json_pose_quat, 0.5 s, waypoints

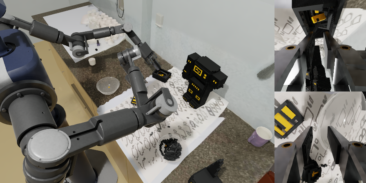R 552 -41 90, 41 0 -91, 91 -1 41, 25. L 765 79 88, 33 -67 -67, 94 32 14, 14. Camera 83 -656 933, 38 55 -74, 83 -56 0
{"right": {"position": [0.552, -0.041, 0.090], "rotation": [0.148, 0.695, 0.688, 0.149], "gripper": 0.025}, "left": {"position": [0.765, 0.079, 0.088], "rotation": [0.364, 0.554, 0.727, -0.180], "gripper": 0.014}}

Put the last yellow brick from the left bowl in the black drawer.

{"right": {"gripper": 0.026}, "left": {"position": [0.717, 0.103, 0.109], "rotation": [0.340, 0.605, 0.696, -0.185], "gripper": 0.013}}
